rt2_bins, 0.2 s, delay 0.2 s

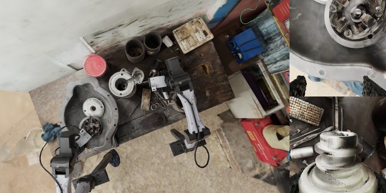R 394 -275 240, 22 28 -93, 97 -13 19, 59. L 269 234 248, 29 3 -96, -87 -40 -28, 59. Camera 292 -147 1404, 5 -1 -100, -35 -94 0

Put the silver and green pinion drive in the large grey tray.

0 128 128 128 128 128 128 207 128 141 138 120 121 156 41
